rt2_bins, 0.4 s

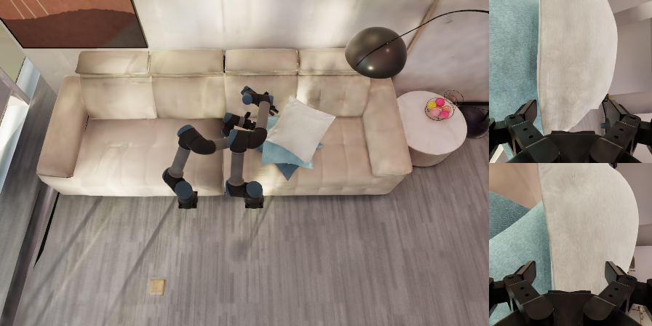R 576 -415 730, -43 -80 -43, -36 -28 89, 84. L 436 -320 729, -19 -94 -29, -30 -22 93, 85. Camera -914 -184 2895, 44 0 -90, 0 -100 0

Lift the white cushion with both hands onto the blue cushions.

0 141 153 131 128 128 128 1 134 158 129 128 128 128 0
